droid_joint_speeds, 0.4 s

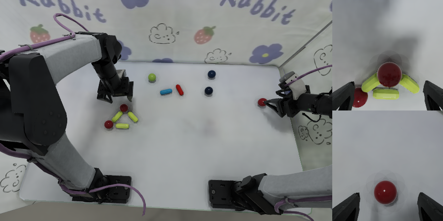R joints -41 107 63 -37 -37 -78, 329 -382 74, 49 37 -79, 63 -78 3, 60. L joints -4 115 79 -66 3 -10, 311 202 59, -22 -3 -97, 12 -99 1, 74. Camera 79 3 606, 33 3 -94, 4 -100 -2

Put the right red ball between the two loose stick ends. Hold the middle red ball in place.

[0.00, 0.05, -0.05, 0.11, 0.01, 0.01, 0.33, 0.00, 0.00, 0.00, 0.00, 0.00, 0.00, 0.18]
